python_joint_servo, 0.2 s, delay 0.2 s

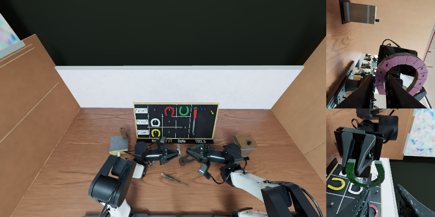R joints 12 80 23 62 -69 -90, 258 -41 243, 19 98 2, -8 -1 100, 33. L joints -16 99 26 74 70 -97, 269 15 193, 9 -100 -1, 9 0 100, 11. Camera -44 65 849, 69 3 -72, 2 -100 -2
right.servo_j([0.212, 1.392, 0.400, 1.083, -1.196, -1.564])
right.gripper.move(0.033)
left.servo_j([-0.279, 1.729, 0.454, 1.300, 1.228, -1.699])
left.gripper.move(0.011)

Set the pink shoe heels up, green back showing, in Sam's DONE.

left.servo_j([-0.279, 1.729, 0.447, 1.306, 1.229, -1.702])
left.gripper.move(0.000)
